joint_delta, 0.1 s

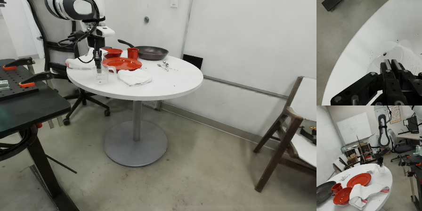R joints -20 26 5 -145 -17 170 38, 431 -85 66, -2 -1 -100, 58 82 -1, 7. Camera 16 -769 350, 69 50 -52, 63 -77 10

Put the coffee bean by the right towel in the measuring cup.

R515524486509494524509493
